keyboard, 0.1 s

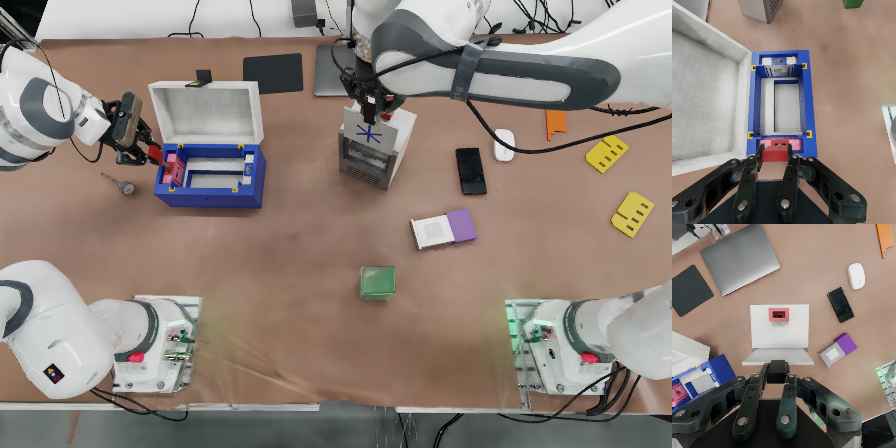R 61 598 448, 0 100 0, 90 0 -44, 27. L -498 766 450, 30 95 3, -1 4 -100, 36. Camera 933, -2 95 31, 100 2 0

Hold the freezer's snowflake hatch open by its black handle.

R> x27 L> f1 x36
